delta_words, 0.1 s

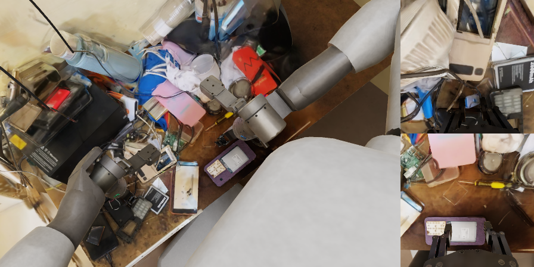R 73 838 269, -17 97 19, 74 0 68, 51. L -201 929 122, 0 100 0, 75 0 -66, 23. Camera 940, 0 95 31, 100 0 0

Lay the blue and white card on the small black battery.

R right 0 close 1 L right 3 up 4 away 8 tipaway 0 close 11
